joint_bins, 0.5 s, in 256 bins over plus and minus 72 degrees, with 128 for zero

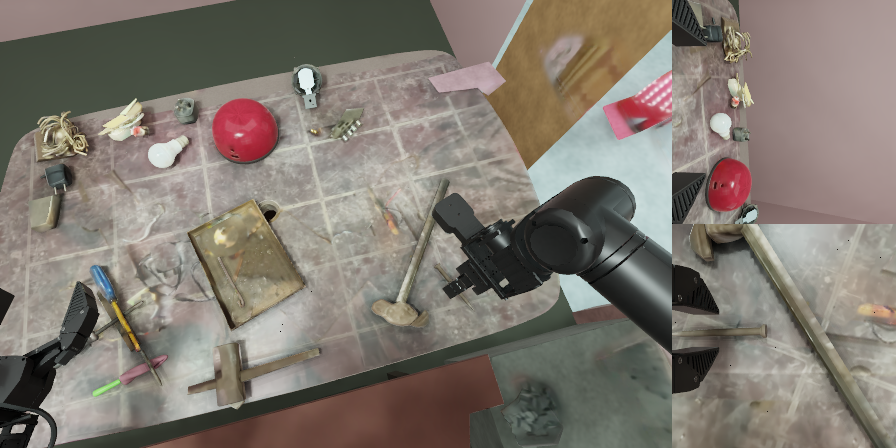R joints -77 -80 82 -102 -108 79 -20, 349 -428 48, 0 -1 -100, 35 -94 1, 32. L joints 7 8 14 -156 14 69 -10, 481 228 246, 95 -16 -26, -16 -99 2, 108. Camera 275 -156 774, 33 -8 -94, -24 -97 0

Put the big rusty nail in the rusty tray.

129 128 129 128 130 127 129 78 128 128 128 128 128 128 128 255
